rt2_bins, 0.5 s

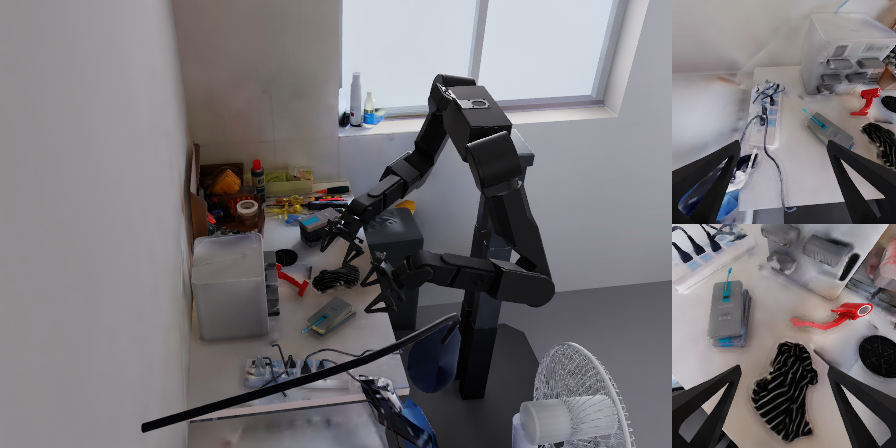R 380 -43 109, 55 41 -72, 59 -81 -1, 99. L 330 297 229, 83 -4 -56, -4 -100 1, 99. Camera 551 1565 1337, -9 -82 -56, -99 11 0

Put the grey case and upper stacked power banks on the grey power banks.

0 120 30 148 118 143 118 1 128 128 128 128 128 128 2
